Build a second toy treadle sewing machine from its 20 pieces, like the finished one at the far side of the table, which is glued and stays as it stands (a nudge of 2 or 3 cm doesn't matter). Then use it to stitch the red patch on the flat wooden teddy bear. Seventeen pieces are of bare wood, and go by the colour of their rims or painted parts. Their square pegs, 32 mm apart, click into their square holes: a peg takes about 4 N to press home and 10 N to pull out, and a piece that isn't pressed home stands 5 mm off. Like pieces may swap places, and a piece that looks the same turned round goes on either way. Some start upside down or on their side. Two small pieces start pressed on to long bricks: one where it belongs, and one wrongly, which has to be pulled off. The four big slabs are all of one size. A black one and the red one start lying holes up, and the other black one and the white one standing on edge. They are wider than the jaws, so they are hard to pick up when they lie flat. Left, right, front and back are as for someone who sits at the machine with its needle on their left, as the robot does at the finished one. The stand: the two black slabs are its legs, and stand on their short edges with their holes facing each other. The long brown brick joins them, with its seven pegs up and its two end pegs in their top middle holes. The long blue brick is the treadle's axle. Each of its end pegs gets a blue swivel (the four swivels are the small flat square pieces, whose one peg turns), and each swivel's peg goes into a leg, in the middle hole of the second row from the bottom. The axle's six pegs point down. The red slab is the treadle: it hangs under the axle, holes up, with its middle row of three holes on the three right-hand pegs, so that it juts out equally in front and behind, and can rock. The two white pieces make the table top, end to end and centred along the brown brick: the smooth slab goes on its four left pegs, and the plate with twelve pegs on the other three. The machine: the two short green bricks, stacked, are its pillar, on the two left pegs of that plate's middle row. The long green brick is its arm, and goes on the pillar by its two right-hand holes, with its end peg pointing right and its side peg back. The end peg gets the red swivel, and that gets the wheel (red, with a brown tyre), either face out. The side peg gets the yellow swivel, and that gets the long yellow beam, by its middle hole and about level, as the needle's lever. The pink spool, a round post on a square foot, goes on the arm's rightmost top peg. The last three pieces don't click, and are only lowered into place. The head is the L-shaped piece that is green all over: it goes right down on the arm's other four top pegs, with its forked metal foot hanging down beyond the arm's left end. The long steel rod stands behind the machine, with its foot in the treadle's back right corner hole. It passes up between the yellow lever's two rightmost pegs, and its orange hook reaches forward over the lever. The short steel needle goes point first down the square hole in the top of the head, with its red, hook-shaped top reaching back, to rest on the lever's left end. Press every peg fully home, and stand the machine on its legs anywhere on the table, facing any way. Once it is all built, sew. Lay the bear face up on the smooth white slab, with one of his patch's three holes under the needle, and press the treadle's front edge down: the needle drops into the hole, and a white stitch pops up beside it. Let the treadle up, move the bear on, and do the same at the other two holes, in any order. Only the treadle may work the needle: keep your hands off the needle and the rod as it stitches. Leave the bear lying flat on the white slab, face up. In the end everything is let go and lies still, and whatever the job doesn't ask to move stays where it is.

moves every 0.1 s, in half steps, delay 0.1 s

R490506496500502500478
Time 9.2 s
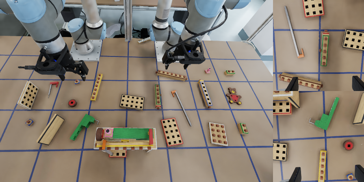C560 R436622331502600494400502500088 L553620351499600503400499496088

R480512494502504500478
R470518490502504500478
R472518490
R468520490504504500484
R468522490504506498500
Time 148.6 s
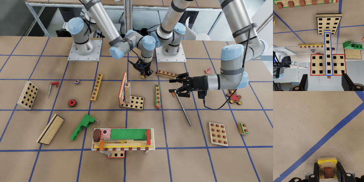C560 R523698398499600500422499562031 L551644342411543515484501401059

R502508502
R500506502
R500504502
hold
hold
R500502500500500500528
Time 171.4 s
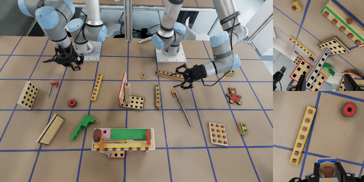C560 R419651373500600501404500473031 L558653356414551494536552423066

R520460492 L506506510510488498500
R522462492500506500490 L506506510512488498500
R524464490 L506506510512488498500
R526464490500506500490 L506506510512488498500
R528462490500506500490 L506506512512488498500
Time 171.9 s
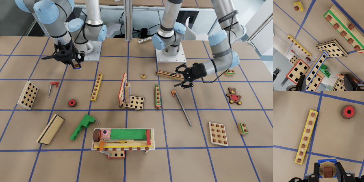C560 R422645372500600501403500476031 L559654357415553492542556428066

R528462488500506500490 L508506512512488496500
R528460488500508500490 L508508512512488496500
R528460488500508500490 L508508512514488496500
R526466490500506500490 L506506510512490498500
R528470490500506500490 L506506510512490498500
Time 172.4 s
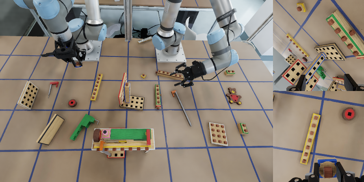C560 R426639370500600501402500480031 L560655359417554491547560435066

R532474488 L506506510512488498500
R536476486498506500490 L506506510512488498500
R540476484498506500490 L506506510512488496500
R542476484500506500490 L508508512512488496500
R542476484500506500490 L508508512512488496500
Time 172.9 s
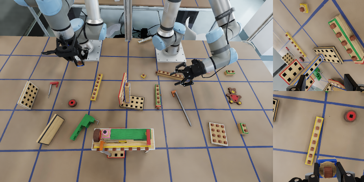C560 R431635368500600500402500483031 L561656361418556489551563442066

R542478484500508500490 L508508512512488498500
R536482486500506500490 L506506510510488498500
R538486486500506500490 L506506510512488498500
R538490484 L506506510512488498500
R542492484500506500490 L506506510512488498500
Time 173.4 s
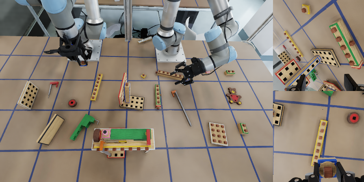C560 R436633366500600500401500486031 L562657362419558488555566448066

R544494482500506500490 L506506510512488496500
R546494482500508500490 L506508512512488496500
R548494482500508500490 L508508512512488496500
R548494482500508500490 L508508512514488496500
R542496484 L506506510512490498500
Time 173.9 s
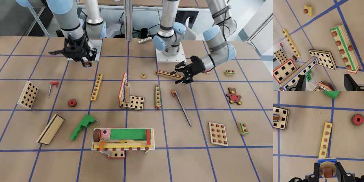C560 R443632363501600500401501490031 L563658364421560487559568457066

R540498484 L506506510512490498500
R542498484500506500490 L506506510512488498500
R544500482 L506506510512488498500
R546500482500506500490 L508508510512488498500
R546500480500506500490 L508508512512488496500
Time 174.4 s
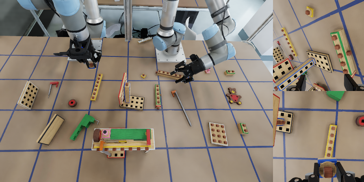C560 R450631360501600501400501492031 L564659365422562486562570465066

R546500480500506500490 L508508512512488496500
R548500480500508500490 L508508512512488496500
R542500484498506500490 L506506510510488498500
R542500484498506500490 L506506510512488498500
R542500484498506502490 L506506510512488498500
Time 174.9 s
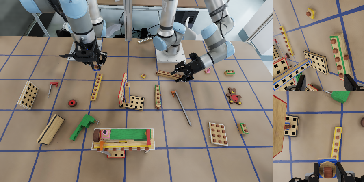C560 R456631358501600500400501496031 L565661367424564485565571473066

R544500482500506502490 L506506510512488498500
R546500482500506502490 L506506512512488496500
R546500480500506500490 L506508512512488496500
R546500482500506500490 L508508512512488496500
R548500482500506500490 L508508512514488498500
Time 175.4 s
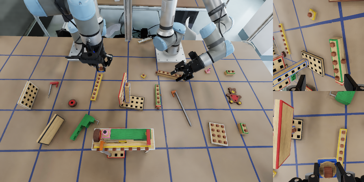C560 R463631355500600500400500499031 L566662369426566485568572482066

R542500484500506500490 L506506510512490498500
R542500484500506500490 L506506510512490498500
R542500484500506500490 L506506510512490498500
R544500484500506500490 L506506510512488496500
R546500484500506500490 L508508512512488496500
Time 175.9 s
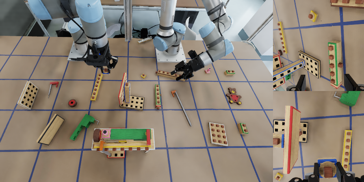C560 R468631353500600500400500502031 L566662370428567485569572490066

R548502482500506500490 L508508512512488496500
R548502482500508500490 L508508512512488498500
R548502482500508500490 L508508512512486498500
R542500484500506500490 L506506510512488498500
R542502484 L506506510512488498500
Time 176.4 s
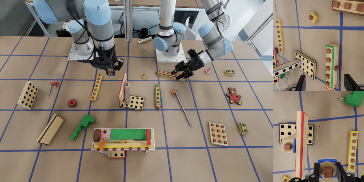C560 R476631350500600500400500506031 L568664372430569485570571499066

R542502484500506500490 L506506510512488498500
R544502484500506500490 L506506510512488496500
R546502484500506500490 L506508512512488496500
R546502484500506500490 L508508512512488496500
R548504482500506500490 L508508512512488496500
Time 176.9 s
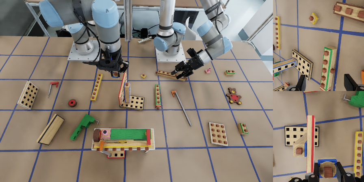C560 R482632347500600500400500509031 L568665373432572485571570508066

R548504482500508500490 L508508512512488498500
R542504484500506500490 L506506510512490498500
R538512486 L506506510512488498500
R534520488500504500490 L506506512514488498500
R534528488 L508508512514486496500
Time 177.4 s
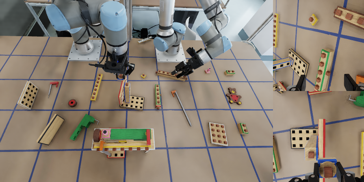C560 R488632345500600500401500512031 L569666375433573486571568517066

R534532488500504500490 L508508514514486496500
R534536488 L508510514516486496500
R534536488500506500490 L508510514516486496500
R526530490 L508508512512488498500
R520520494 L510510518518482496500
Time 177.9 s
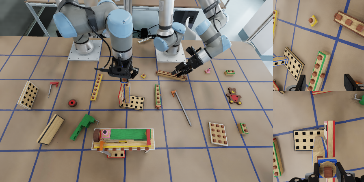C560 R492637343500600501401500514031 L570667377436576487571565527066

R512512496 L514514524526474494500
R508506498 L514514524526476494500
R504504500 L516518528530470494500
R504502500 L518520530534468492500
L516516526530472494500
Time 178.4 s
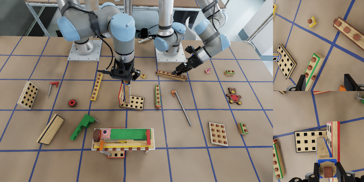C560 R494639342500600501401500515031 L572669380439578489569559542066

L516518530532468492500
L518520532534466492500
L516516528530472494500
L516518530532468494500
L518520532534468492500
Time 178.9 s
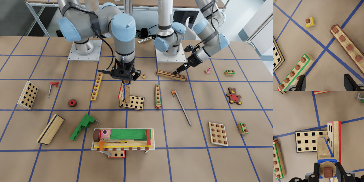C560 R494639342501600500401500515031 L575672385444582494561547564066

L514518528530472494500
L516520530532468492500
L516520532534466492500
L514518528530472494500
L516518528532470494500
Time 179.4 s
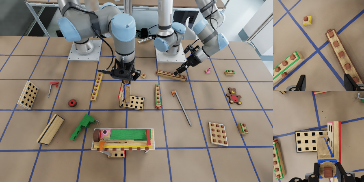C560 R494639342501600500401500515031 L577675390447585499551533580066

L514518528532470494500
L514518528530472494500
L512520528530472494500
L512518526528474494500
L510518524526474494500
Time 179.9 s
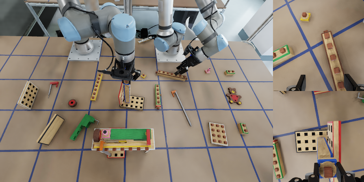C560 R494639342500600501401500515031 L579677394450586505539518590066

L510518522524476494500
L506514516518482496500
L504514514514486498500
L500514510510490498500
L498514508508494498500
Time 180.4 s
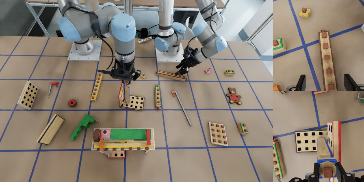C560 R494639342500600501401500515031 L580679396451587509530507595066

L498514508506494498500
L496514508506496498500
L496514506506496500500
L496514506
L496512506
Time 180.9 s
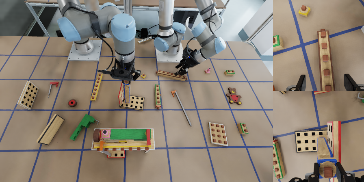C560 R494639342500600501401500515031 L580681397452587510528504596066

L496510506504498500500
L498510504
L498510504502496498500
L498508504
L498508504502496498500
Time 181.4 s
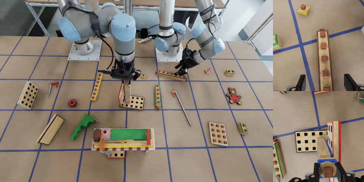C560 R494639342500600500401500515031 L580683398451587511527503596066

L498508504
L498508504
L498508504504498500500
L498508504
L498508504
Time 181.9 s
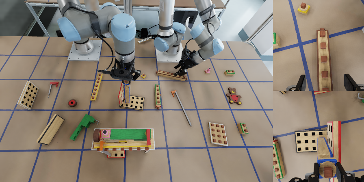C560 R494639342500600500401500515031 L579684398452587511525501597066

L498508504
L498506502
L498504502
hold
hold
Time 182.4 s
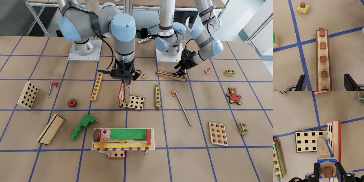C560 R494639342501600500401501515031 L579685399452587512525501597066

hold
R500502500
R502504500
R502506500
R502508500
R502508502
R502508502
R500508502
R500508500
R500508500
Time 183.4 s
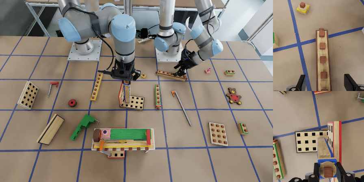C560 R494640342501600500401501515031 L579685399452587512525501597066

R500508500
R500508500
R500508500
R500508500
R500508500
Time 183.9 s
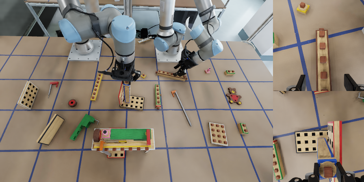C560 R494640342501600500401501515031 L579685399452587512525501597066

R500508500
R500510500
R500508500
R500506500
R500504500
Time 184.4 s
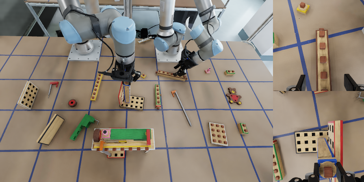C560 R494641342501600500401501515031 L579685399452587512525501597066

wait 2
R500504500
R500504500
R500506500
R500506500
R500508500
R500508500
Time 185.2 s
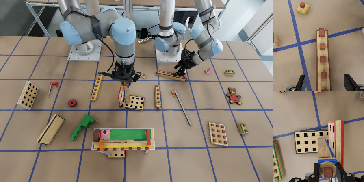C560 R494643342501600500401500515031 L579685399452587512525500597066

R500508500
R500508500
R500504500
hold
hold
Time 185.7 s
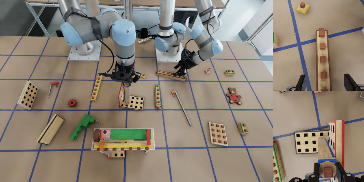C560 R494643342501600500401501515031 L579685399452587512525500597066

R500502502
R500502504
R500502504
R500502504
R500502504
R500502504500500500528
R500502504500500500528
R500502502500500500528
R500502502500500500528
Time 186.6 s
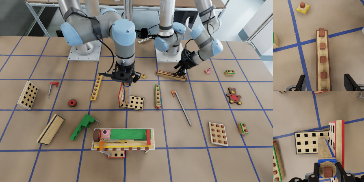C560 R494643342501600500401501515031 L579685399452587512525500597066

R498502502502500500528
R500500500500500500514
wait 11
L494510502
L490518502
L486526504
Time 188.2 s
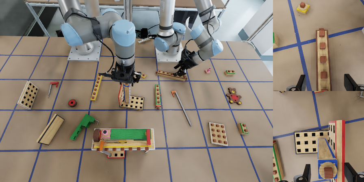C560 R494644342501600500401501515059 L579685399452587512525501597066

L484526504502498500500
L484526504
L484526504
L484526504
L486524504
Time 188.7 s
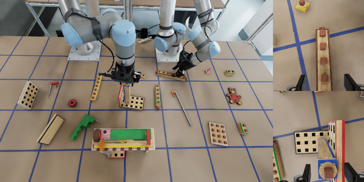C560 R494644342501600500401501515059 L577689399452587512524500597066

L486522504
L486520504
L488518504
L488516504
L490516502
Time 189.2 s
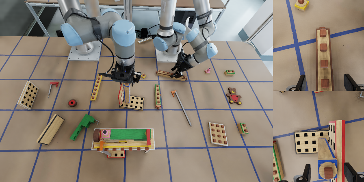C560 R494644342501600500401501515059 L575692400452587512524500597066

L490514502
L492512502
L492512502
L492510502
L492510502
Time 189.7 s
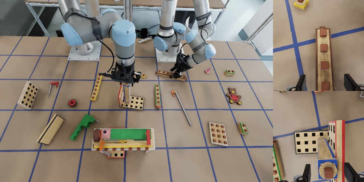C560 R494644342501600500401501515059 L574694400452587512524500597066

L492510502
L492508502
L494508502
L494508502
L494508502
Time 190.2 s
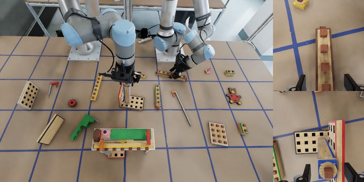C560 R494644342501600500401501515059 L573695400452587512524500597066

L494508502
L494508502
L494508502
L492508502
L494508502
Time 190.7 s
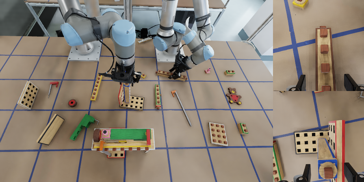C560 R494644342501600500401501515059 L573696400452587512524500597066

L494506502
L496504502
L496502502500500500460
L498502502500500500460
L498502502500500500460
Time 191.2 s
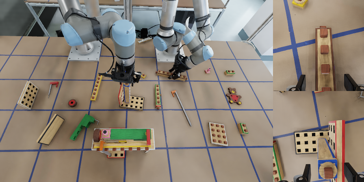C560 R494644342501600500401501515059 L573697400452587512524500597066

hold
L498500500500500500460
L498500500500500500461
L500500500500500500468
L500500500500500500468
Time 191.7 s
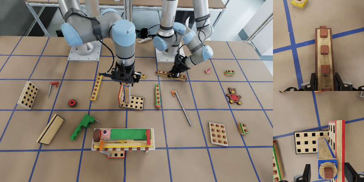C560 R494644342501600500401501515059 L572697401452587512524500597033

L500500500500500500468
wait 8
R500480500 L500480498
R500460500 L500460498
R494450502 L496456494496504502490
R488444502 L494460490492508502490
R482446502 L492466488488512502490
R478450500 L490474486486514502490
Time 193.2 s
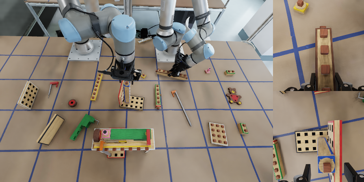C560 R494638343501600500401501515059 L572692400452587511526502597032

R476452500 L490476484486514502490
R478456500 L490480486486514502490
R470464500 L490484486486514502490
R464472502 L490486486486514502490
R458478502 L490488486486512502490
